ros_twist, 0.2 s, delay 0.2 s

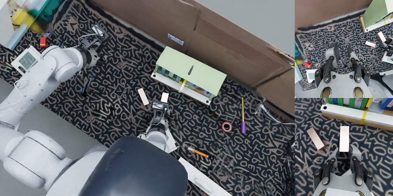R 355 44 22, 72 27 -64, 35 -94 0, 27. L 398 346 218, 60 -16 -79, -26 -97 0, 21. Camera 185 14 1272, 14 9 -99, 53 -85 0

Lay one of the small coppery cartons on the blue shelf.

right_twist: {linear: {x: -0.002, y: -0.004, z: 0.104}, angular: {x: 0.00, y: 0.00, z: 0.00}}
right_gripper: {position: 0.000}
left_twist: {linear: {x: 0.000, y: 0.000, z: 0.000}, angular: {x: 0.00, y: 0.00, z: 0.00}}
left_gripper: {position: 0.022}
